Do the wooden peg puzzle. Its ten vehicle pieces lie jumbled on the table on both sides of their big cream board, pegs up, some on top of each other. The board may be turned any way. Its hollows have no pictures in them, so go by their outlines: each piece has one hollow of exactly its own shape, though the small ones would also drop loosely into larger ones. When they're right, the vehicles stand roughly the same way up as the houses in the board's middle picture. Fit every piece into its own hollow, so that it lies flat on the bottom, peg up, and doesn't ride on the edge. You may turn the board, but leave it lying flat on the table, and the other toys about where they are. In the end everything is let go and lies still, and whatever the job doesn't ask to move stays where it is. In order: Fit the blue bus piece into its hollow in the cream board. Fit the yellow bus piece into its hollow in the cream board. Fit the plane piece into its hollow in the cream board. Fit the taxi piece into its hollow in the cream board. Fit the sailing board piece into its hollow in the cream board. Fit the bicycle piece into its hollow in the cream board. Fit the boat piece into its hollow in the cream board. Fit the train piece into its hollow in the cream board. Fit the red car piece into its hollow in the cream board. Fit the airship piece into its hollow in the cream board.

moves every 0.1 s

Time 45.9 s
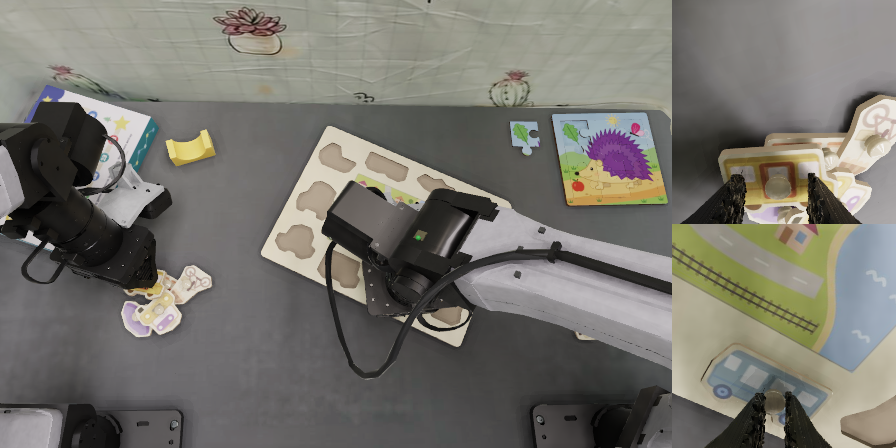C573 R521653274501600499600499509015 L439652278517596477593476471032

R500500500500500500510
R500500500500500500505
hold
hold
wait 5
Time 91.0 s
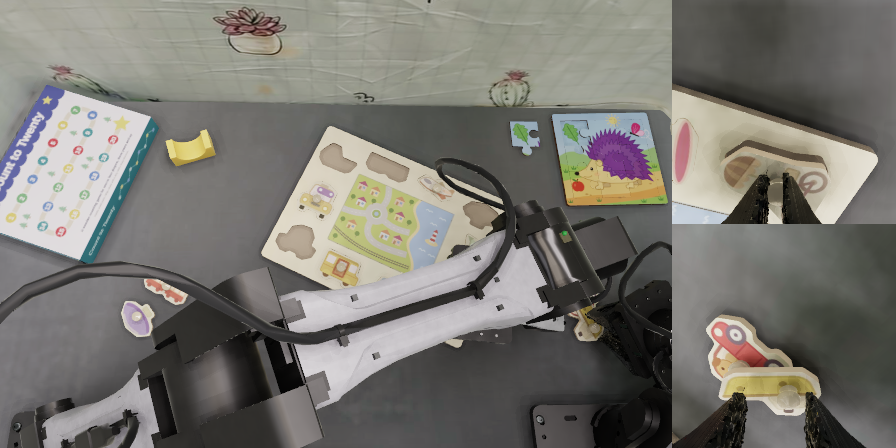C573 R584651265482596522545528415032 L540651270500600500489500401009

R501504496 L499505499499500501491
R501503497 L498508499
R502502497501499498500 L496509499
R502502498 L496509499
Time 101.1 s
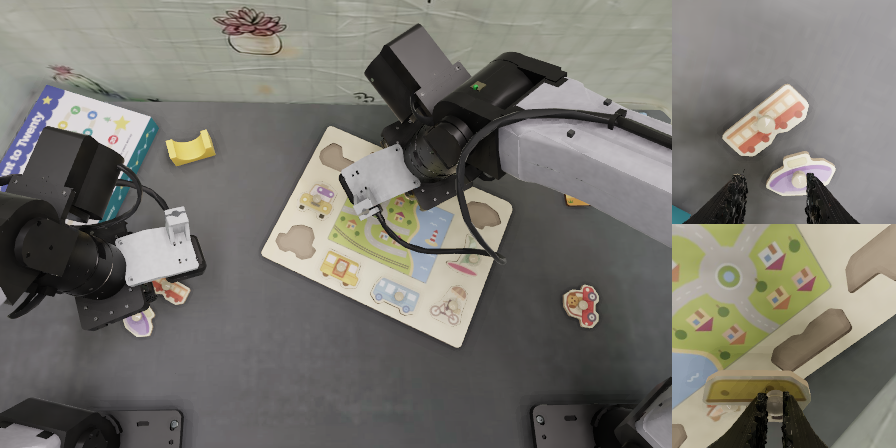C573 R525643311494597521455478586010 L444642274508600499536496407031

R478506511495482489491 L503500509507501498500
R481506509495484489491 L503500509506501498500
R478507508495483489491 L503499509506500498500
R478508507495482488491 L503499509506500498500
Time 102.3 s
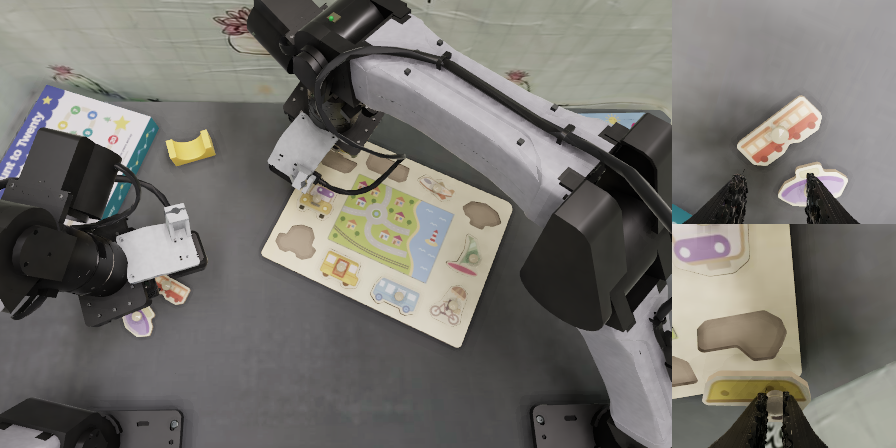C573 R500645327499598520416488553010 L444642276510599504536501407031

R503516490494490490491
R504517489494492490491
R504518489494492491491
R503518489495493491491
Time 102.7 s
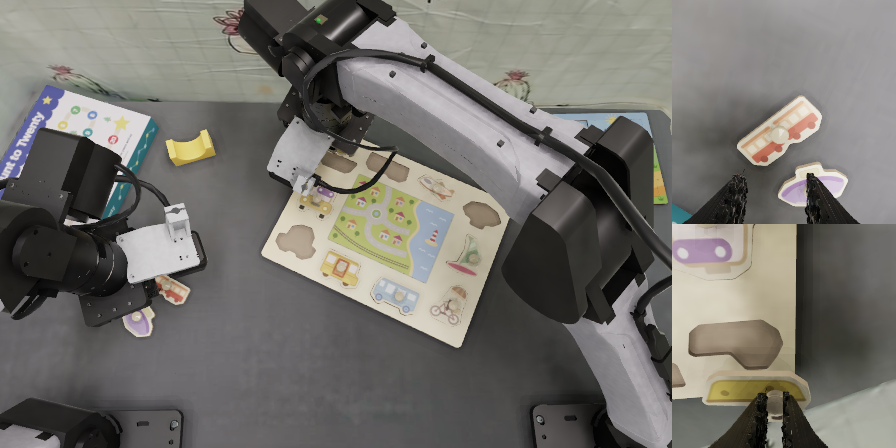C573 R499646327501598519412492547010 L444642276510599504536501407031

R504517489495495492491
R505517489495497493491
R506514490496498494491
R506512490496499494491
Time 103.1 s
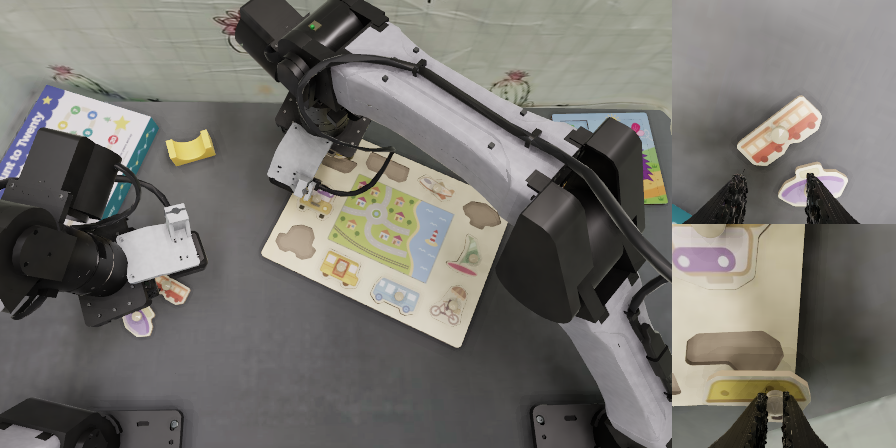C573 R499648326502598518410493544010 L444642276510599504536501407031

R506513491496500494491
R506513490496500494491
R507512491496500494491
R506513491496500494491
R507512491496500494491
R506508493497500496491
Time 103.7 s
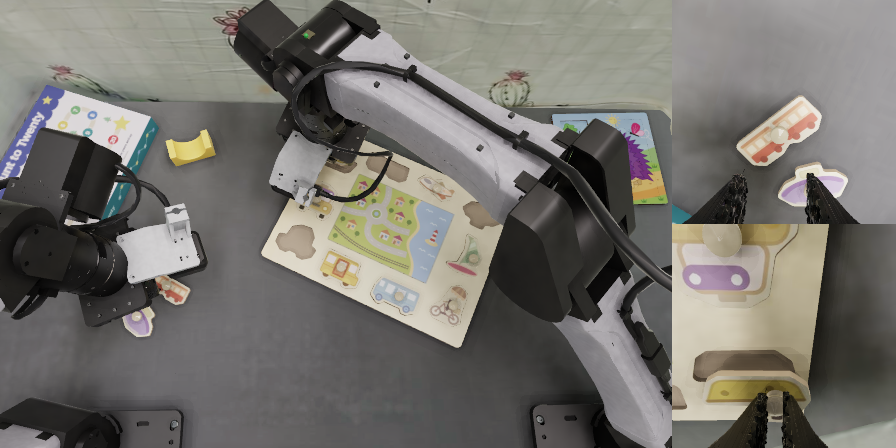C573 R500651324506599516410498543010 L444643276510599504535501406031

R504501496
R502498499
R501498499
R501498500
R501498500
R501498500
R501498500
R501498500
R501498500
R501498500
R501498500
R501498500
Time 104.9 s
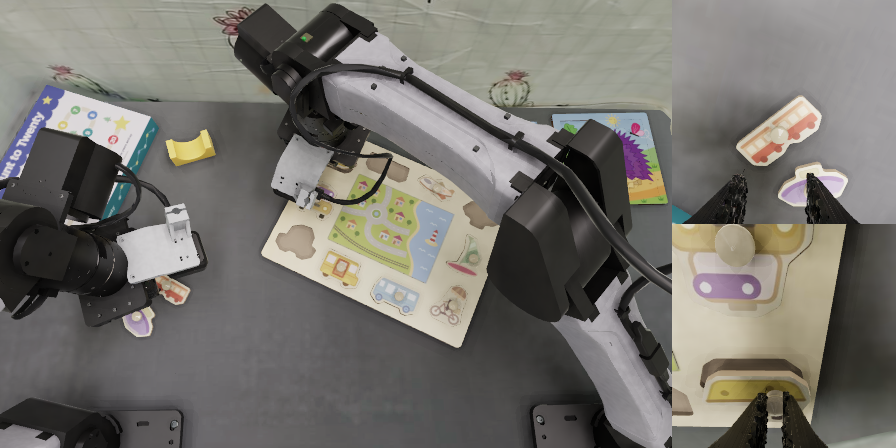C573 R500652324507599515410500543010 L444643276510599504535500406031

R500498500
R500497500
R500497500
R501497499499501500491 L501504501
R501497497 L502509502
R500497497 L502513502501501499500
R499497499 L502516501
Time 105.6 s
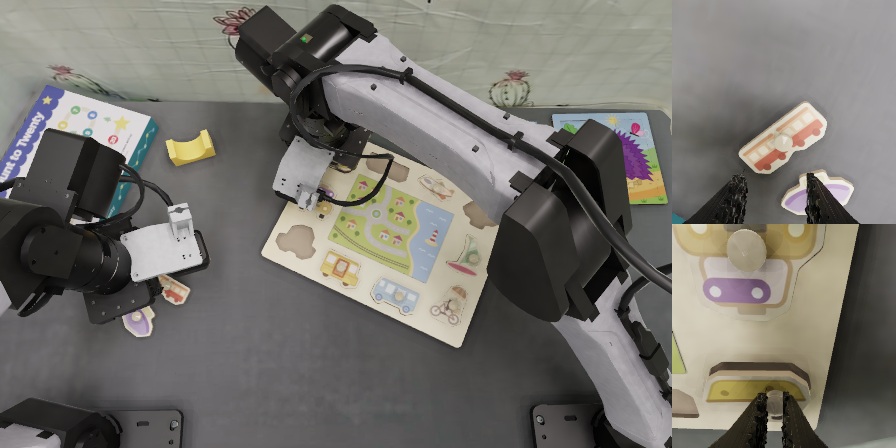C573 R501652323508599514410501543010 L445644277510599505535501406031

R499497499 L503516501501502498500
R499496499 L503516501
R499496499 L503516501500502498500
R499496499 L502516500
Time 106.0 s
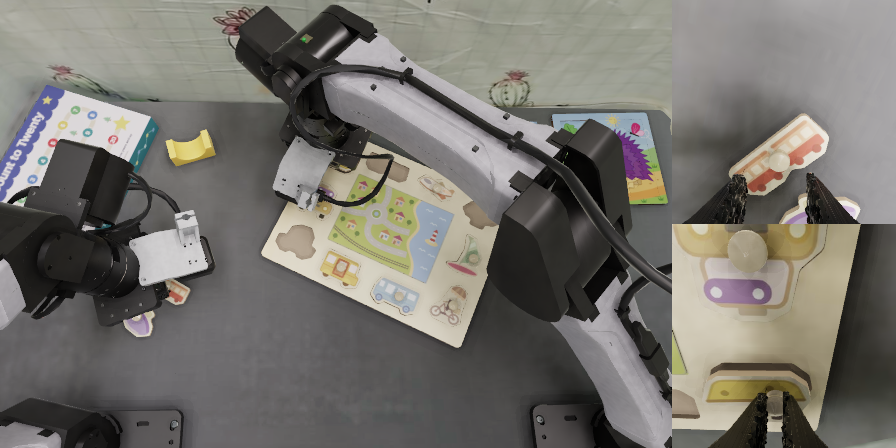C573 R501652323508599514410501543010 L445649277511599504534500406031

R499496499 L501512499
R499500499500501500491 L501509499
R499502499499501499491 L501507499
R499505499 L501507498
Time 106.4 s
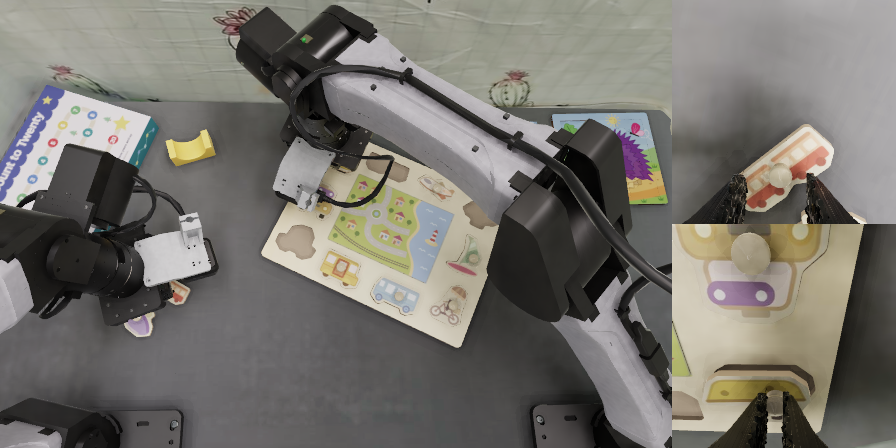C573 R501652323509599513410502544010 L446651277512599504533500406031

R499506499 L500507497
R497505501 L500507496498500501500
R497505501 L500507496
R497504501500499500514 L499505496
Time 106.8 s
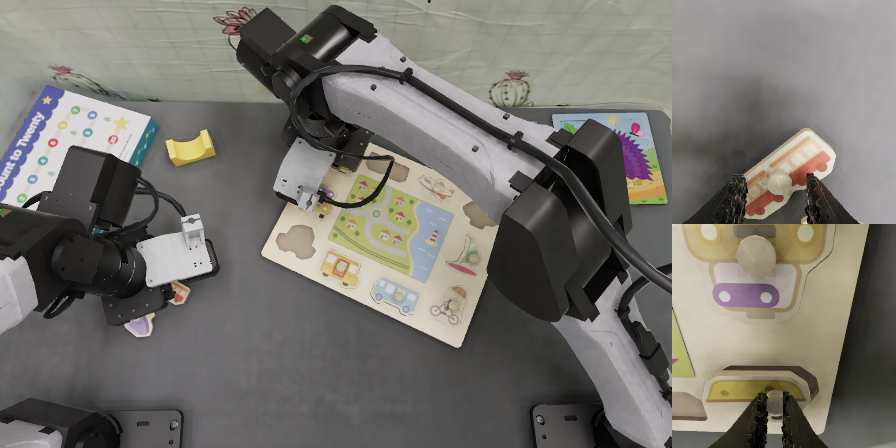C573 R502652322509599513411503545011 L446653277512599504533499406031

R497502501500499500513 L499504497
R497502501500499500510 L499503496
R497502501 L499503496
R497502501 L499503496
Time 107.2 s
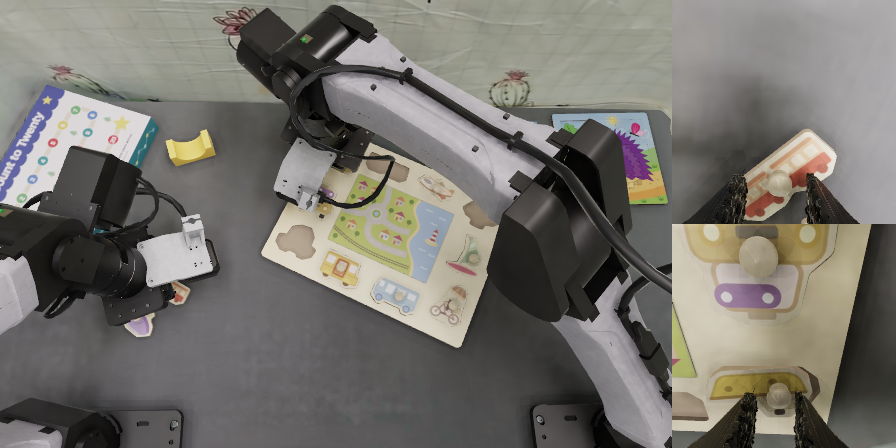C573 R502652322509599512411503545022 L446653277512599504533499406031

R497502501 L499503496
R497502501 L500502498
R497502501
R497503501
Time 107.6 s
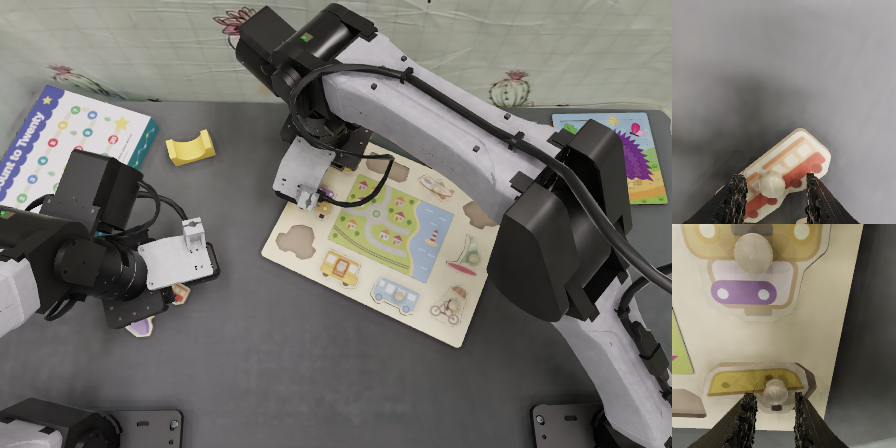C573 R501652323509599513410502545022 L446654276512599503533499406031

R498504500
R499505499
R500507499
R501507499
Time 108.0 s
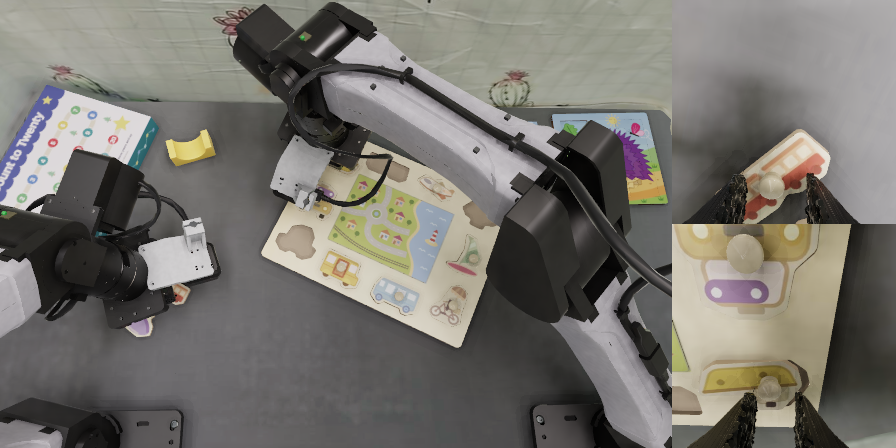C573 R501651323508599514410501544022 L446654276512599503533499406031

R501506499
R501504500
R501502500
hold
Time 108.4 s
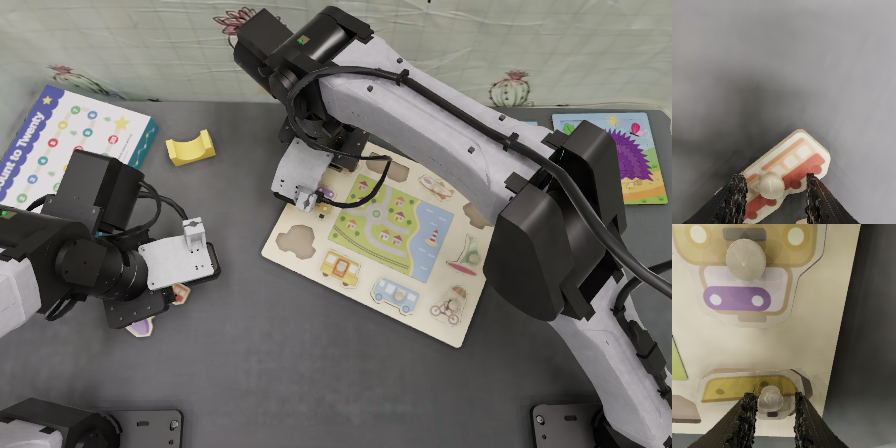C573 R501653322509599513410502544022 L446654276512599503533499406031

hold
hold
R498501500500500500510
R496502500501500501510
R496501500501500501506
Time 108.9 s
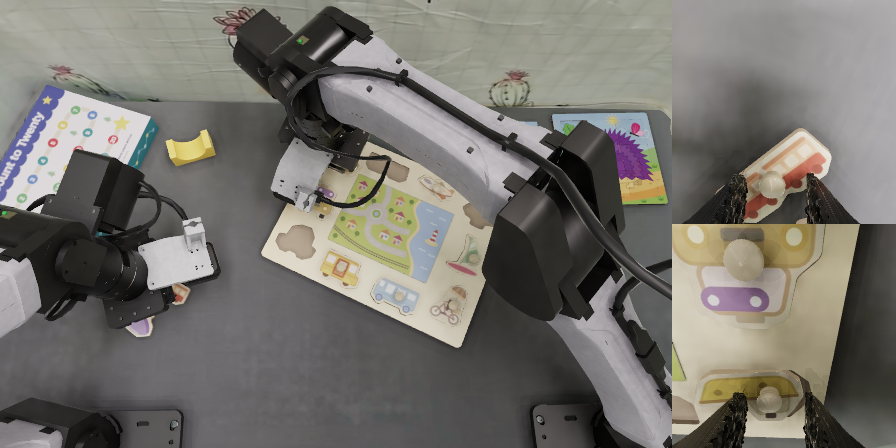C573 R501653322509599513410502544031 L446654276511599503533499406031

R497501500
R497501501
R498501501
R498501501
R498501501
R498501501501500501480
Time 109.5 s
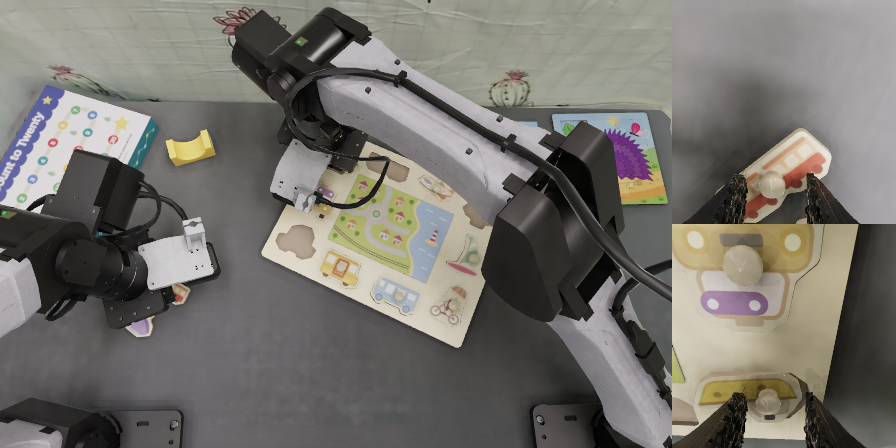C573 R500653322509599513410502544027 L446654276511599503533499406031

R498501501501501501480
R498501501500501501490
hold
hold
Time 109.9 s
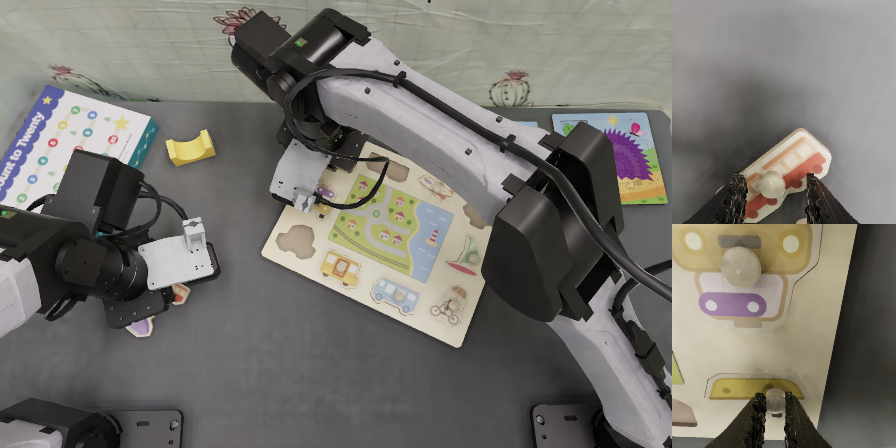C573 R500653322509599513410502544013 L446654276511599503533499406031

hold
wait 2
R500500502501500500510
R500500501501500500510
R500500501500500500505
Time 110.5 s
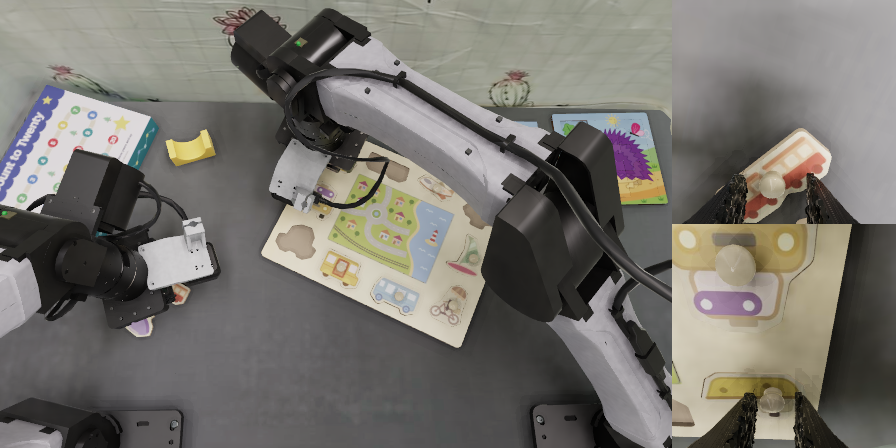C573 R500653323508599513410501544022 L446654276511599503533499406031

hold
hold
hold
hold
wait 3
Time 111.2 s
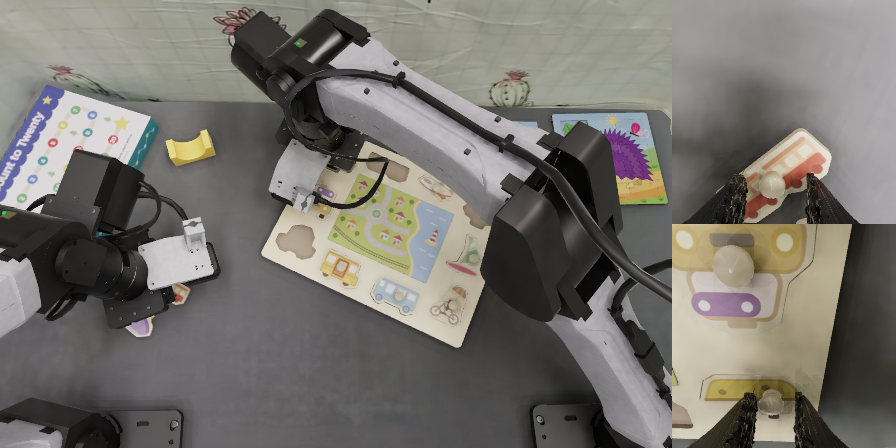C573 R500653323508599513410502544022 L446654276511599503533499406031

R501492500500500500510 L500500500500500499468
R501486500500500500510 L500500500500500500468
R502479499500500499506 L500500500500500500488
R504476497 L500500500500500500490
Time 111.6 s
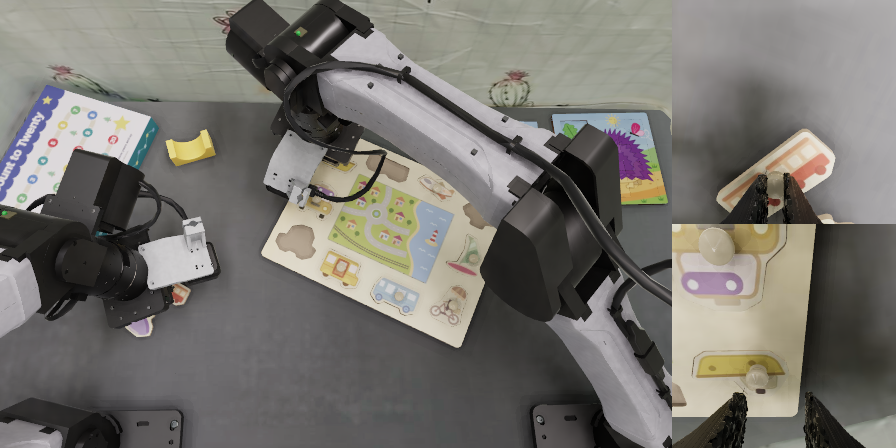C573 R498648324505599516410498544031 L446654276511599503533499406010

R516479488497503497500 L501493500500500500490
R527484480496506496500 L502486501500500500490
R539488472496510496500 L510478507
R539476474500513501500 L517472510
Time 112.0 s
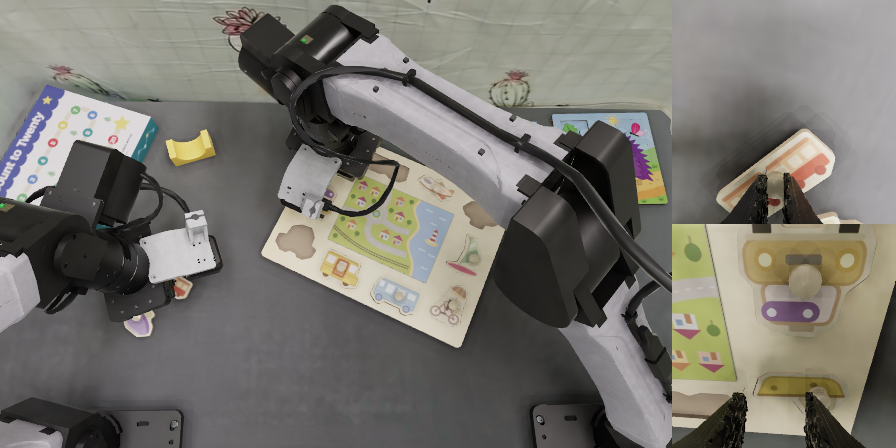C573 R505651318513599508412508546031 L447652278512599504532500405010

R534466480505514505500 L525475512
R530467487507516508500 L527483511496498501490
R531475487507517507500 L528490511495496501490
R533482485505517506500 L528492513496495502490
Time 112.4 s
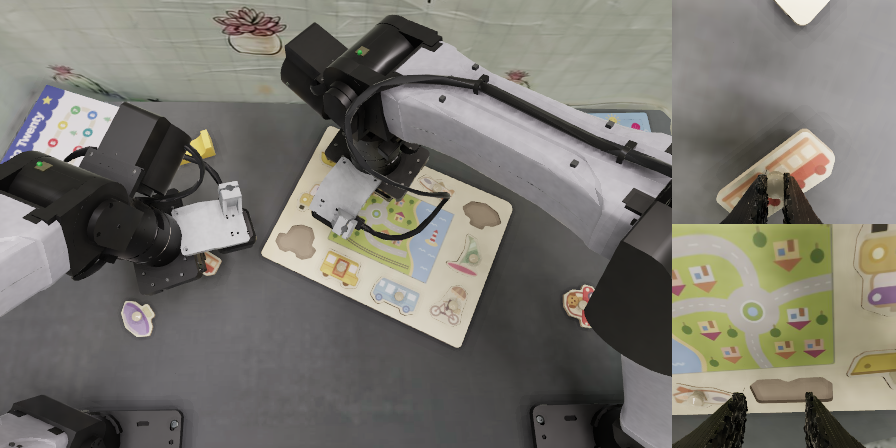C573 R518644309515599507420508559031 L459645285513599505530501405010

R534485483505517505500 L529493515497495502490
R533484484505517505500 L529493517497495502490
R533483483506517505500 L529495517497495502490
R534484482506517505500 L529495518498495502490
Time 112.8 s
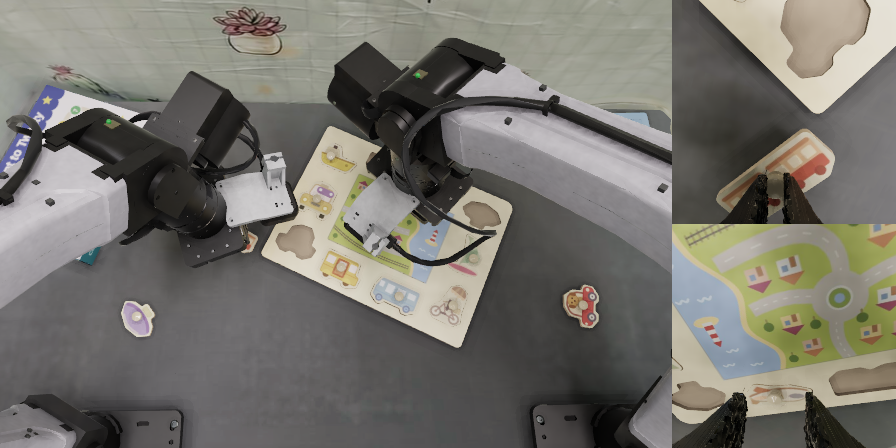C573 R528643303516599505429508570031 L469644292513599505531500405010

R535486481505517505500 L529496517498496502490
R535487481505517505500 L529497517498496502490
R535488481505517504500 L529497517498496503490
R535489479505516504500 L529498517498496503490
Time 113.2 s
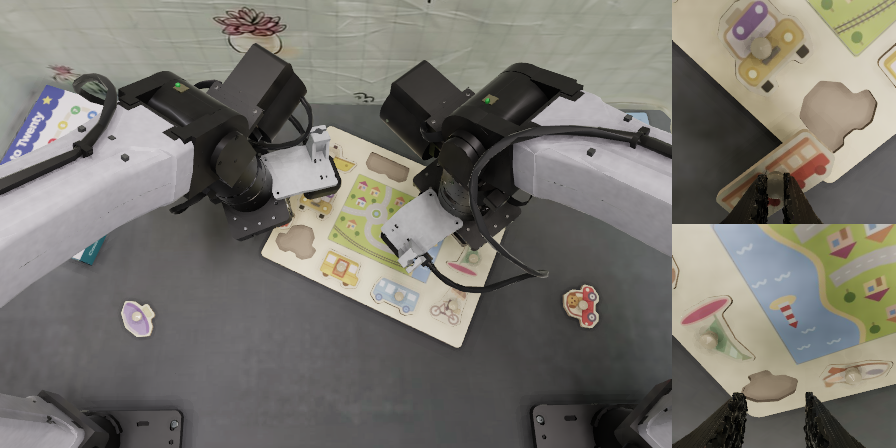C573 R541641294517599504442506582031 L482643300514599505533501405010

R535490479505516504500 L528498517497496503490
R536491478504516503500 L528499517497496503490
R536493478504516503500 L527500516497496503490
R537494477504516502500 L528501515497497503490
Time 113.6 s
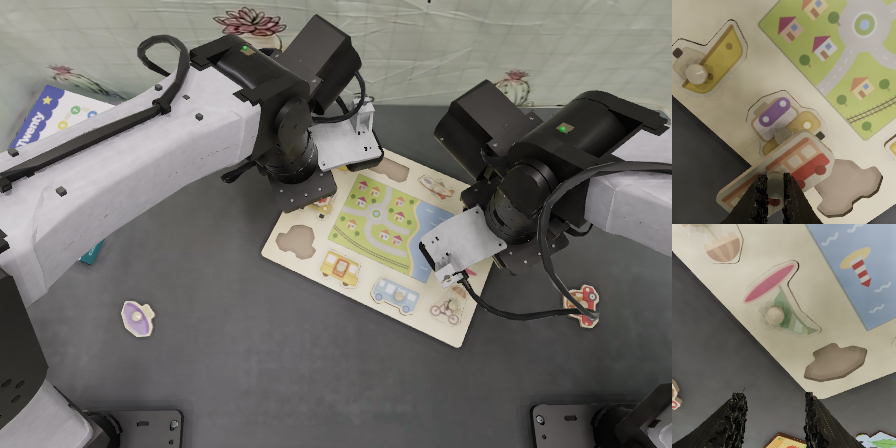C573 R552640287517599503456504589031 L494642308514599506534501406010

R538495476504516502500 L527502515497497504490
R538495476504516502500 L528502515497497504490
R539497475503516501500 L527503514497497504490
R539498473502516500500 L526504513497497504491
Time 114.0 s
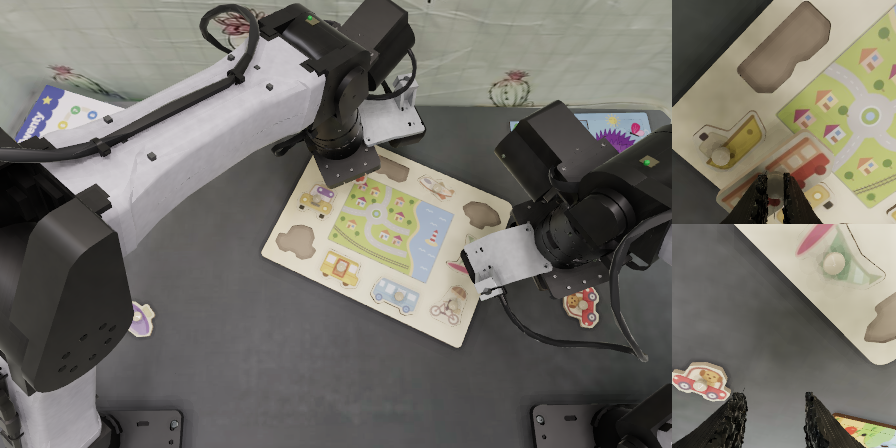C573 R563639281516599504471501596031 L506642315515599506535501406010

R538500472501515500500 L524506512497497504490
R536501472500514499500 L521508510497497504490
R529502475500511499500 L514508505496497505490
R525503478499509498500 L509510501496497505490
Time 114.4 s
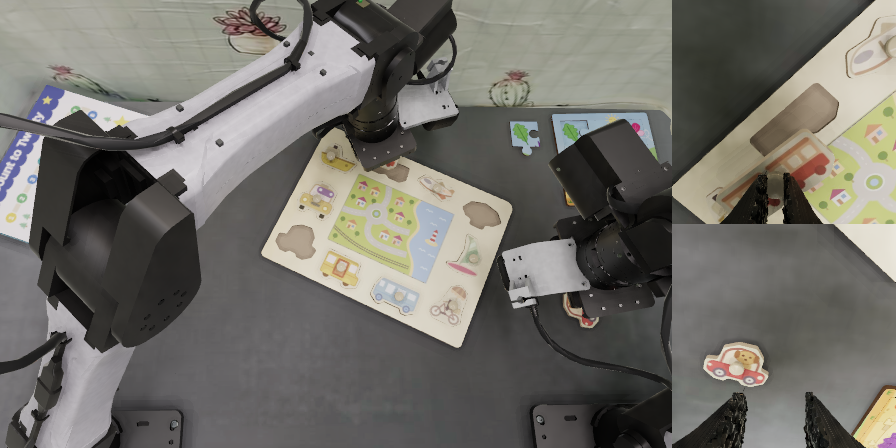C573 R572639276515599503484499599031 L516644320515599507536501407010

R522504480499509498500 L506510499496498505490
R521505481500509498500 L505511499497498505490
R518504483500507498500 L503510498497498504490
R515504485500506498500 L501510497497498504490
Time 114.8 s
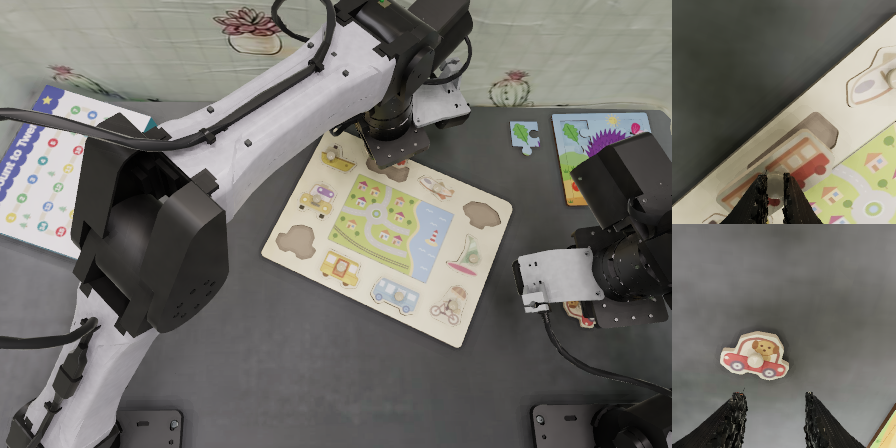C573 R576640273516599502491499600031 L519646321514599506537500407010

R513505487500505498500 L499511495497498504490
R513507487500505498500 L500511496498499504490
R512507488500505499500 L499512496498499503490
R510507491501504499500 L499512496499499503490
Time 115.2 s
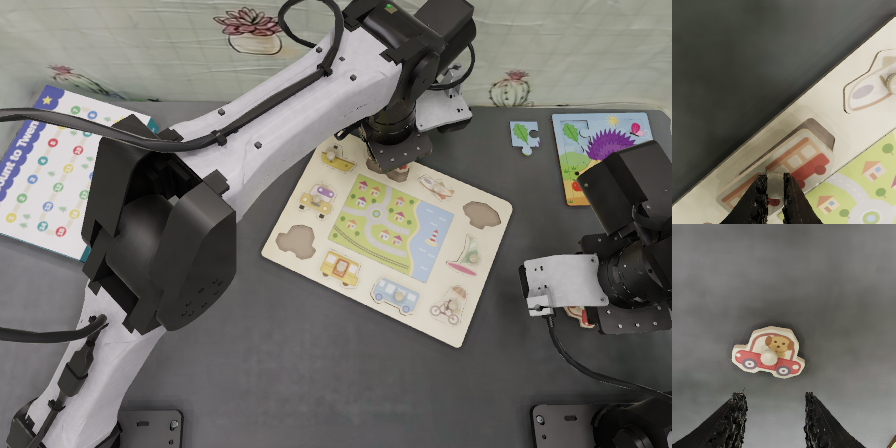C573 R578642271517599500495501600031 L520648321513599505537500407010

R508507494502502499500 L499511497499499503490
R506505496503501499500 L498511497499499503490
R505503498504501500500 L497511497498499503490
R504501500504501500500 L497511497499499503490
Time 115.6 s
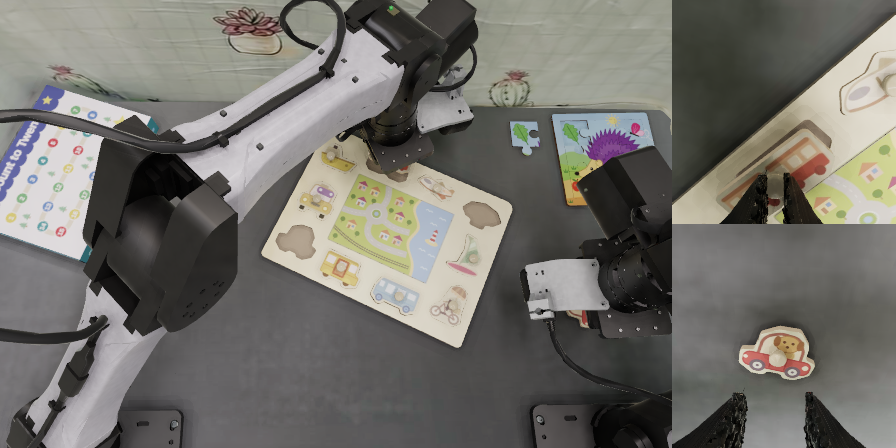C573 R579643270518598498496503600031 L520648320513599505537500407010

R504501499504501500500 L497511497499499503490
R504501499504501500500 L496511498499499503490
R504501499504501500500 L497510498498499503490
R504501500503501500500 L497508499
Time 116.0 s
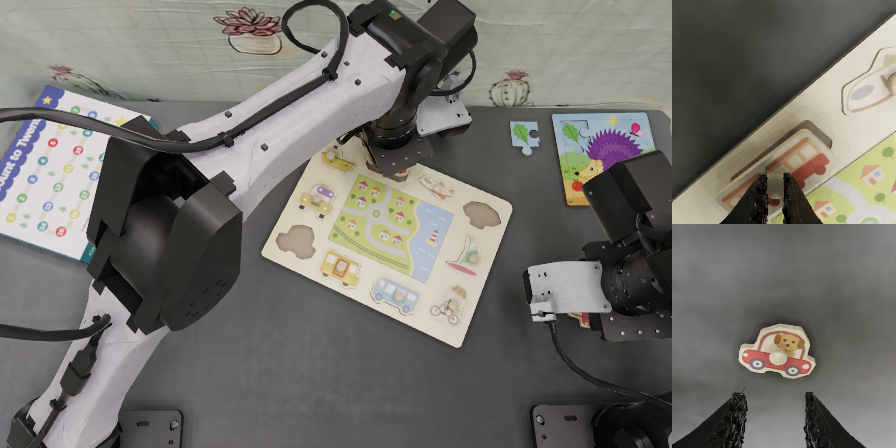C573 R580643270517598500497501600031 L520650320511599503538499407010

R502501500 L498504499
L500498500
L501495501
L501495501
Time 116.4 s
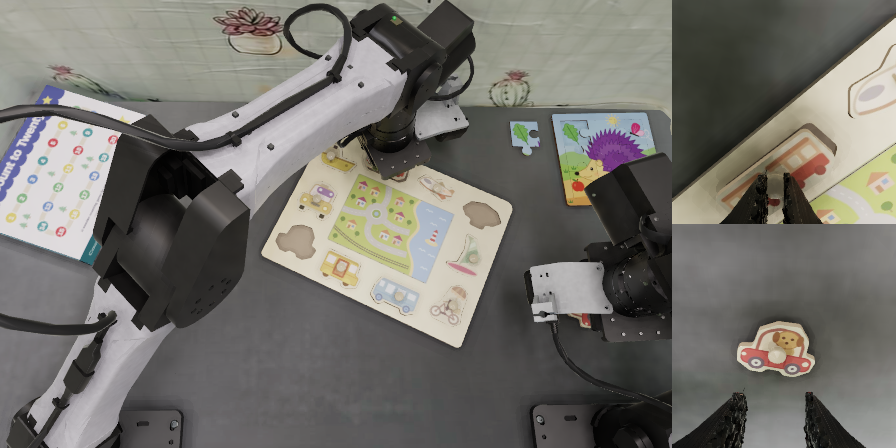C573 R580643270518598501497499600031 L519652320510599503538499408010

L501495501
L501495501
L501495501
L501495500
L500497500
L499498499
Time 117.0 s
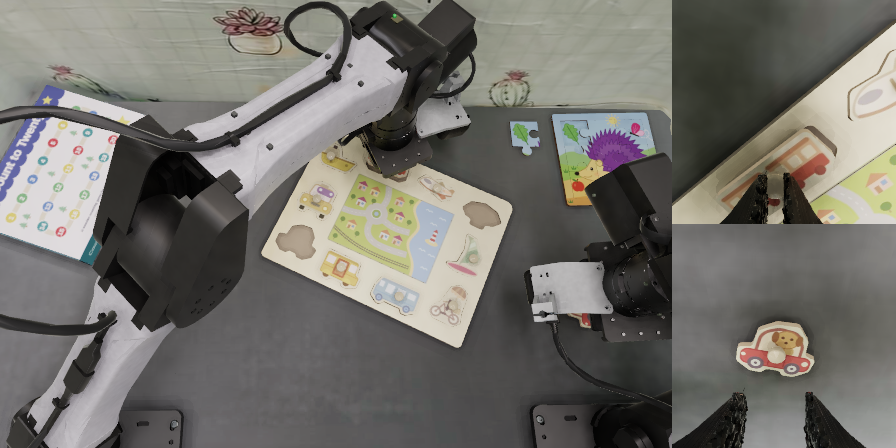C573 R580643270518598501497499600031 L520651320511599503538499408010

L499498499
R501505500499498502500 L500498498
R501509501499495505500 L501498497
R500513502499491508500 L501499497
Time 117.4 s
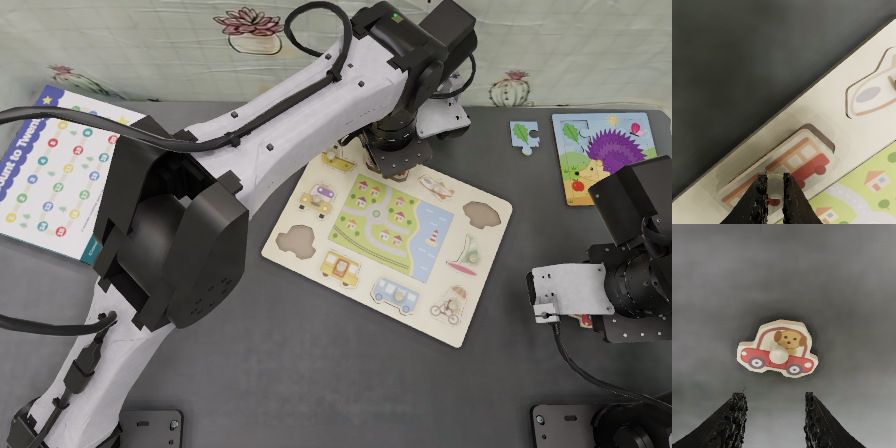C573 R582645269517599500497500600031 L520651320510599503538499408010

R497513504500487512500 L501499497
R495514504500484513500 L500499498
R495513505500482514500 L499499499
R495514504500483512500 L499499499
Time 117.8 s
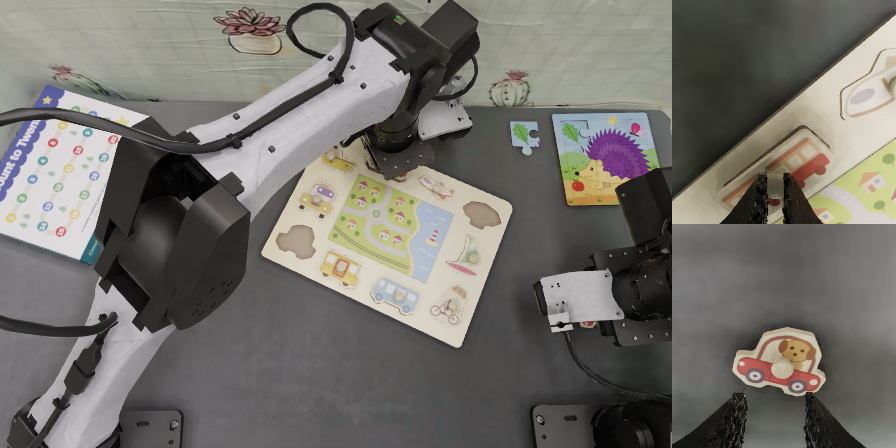C573 R584650269509600500488501599031 L520651319510599503538499408010

R495513503500485510500 L499499499
R493510503500488508500
R493507503500491506500 L498502499499499500490
R493506502500494505500 L498505498
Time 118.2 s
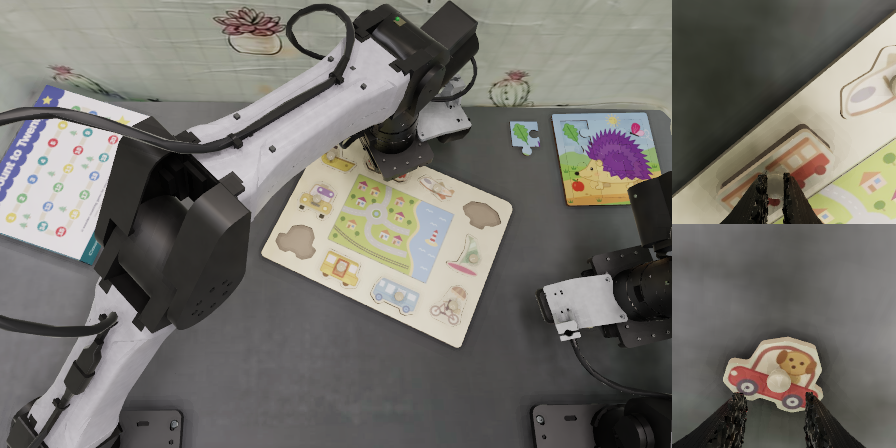C573 R584652270504600502480499598031 L520651319510599503538499408010

R494506500499496504500 L499507499499499501490
R494506499498497504500 L499507500
R494506499498498504500 L501504502
R495506499498498504500 L501504502
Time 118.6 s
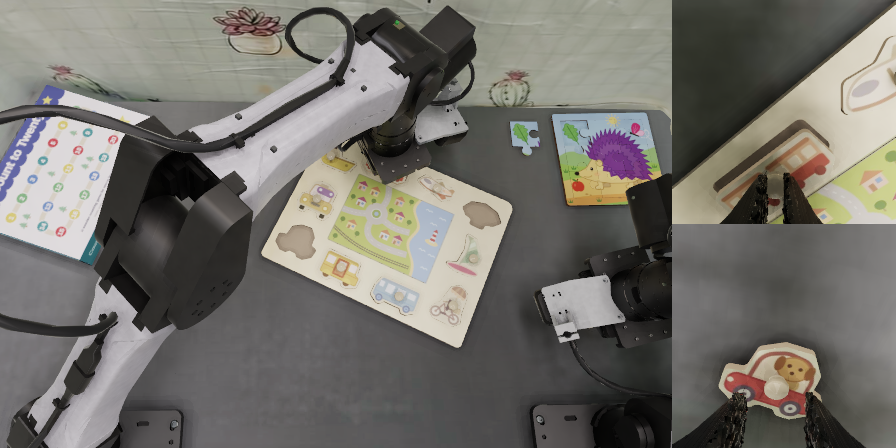C573 R583653270504600502478498598031 L519652318509600501539498408010

R495506498498498503500 L501502502500500500514
R495504499498498503500 L501501502500500500512
R495503499498498503500 L501501502500500500510
R495503499498498503500 L501501502
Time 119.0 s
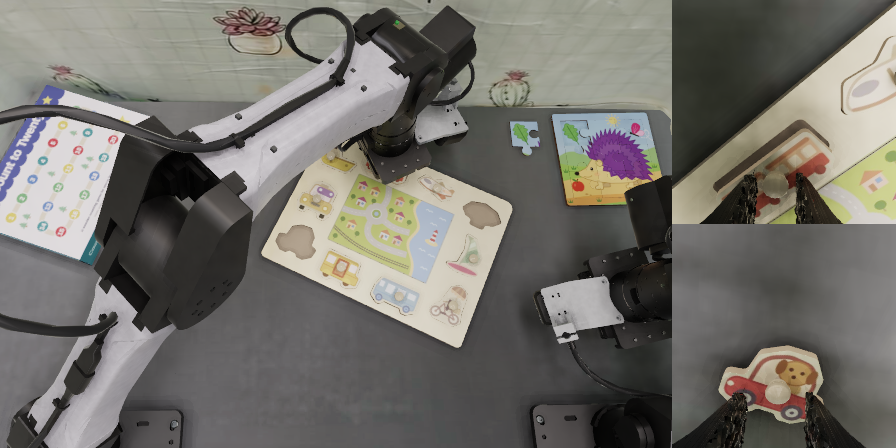C573 R583654270504600502478498598031 L519652318509600501539498408021

R495503499498498503500 L501501502
R495502499498498503500 L501501502
R496501499499498502500 L501501502
R497500500 L501501501
